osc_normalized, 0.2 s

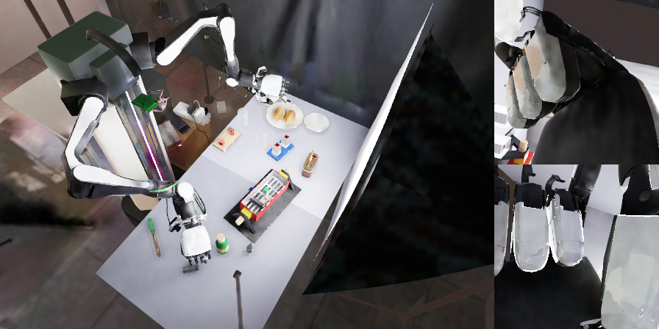R 466 -308 51, 24 24 -94, -69 72 1, 19, tips 33 92 71, 35 47 75, 22 74 4, 40 70 -7, 51 71 -24. L 390 455 100, 40 -17 -90, 91 20 37, 55, tips 33 -109 85, 35 -27 88, 20 -70 21, 33 -71 6, 48 -69 -7. Camera 799 -554 1161, -28 49 -83, 87 50 0

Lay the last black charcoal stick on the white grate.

[-0.001, -0.020, 0.001, -0.005, 0.000, -0.005, 0.43, 0.000, 0.000, 0.000, 0.000, 0.000, 0.000, 0.000, 0.000, 0.000, 0.000, 0.000, 0.000, 0.000, 0.000, 0.000, 0.000, 0.000, 0.000, 0.000, 0.000, 0.000, -0.24, 0.000, 0.000, 0.000, 0.000, 0.000, 0.000, 0.000, 0.000, 0.000, 0.000, 0.000, 0.000, 0.000, 0.000, 0.000]
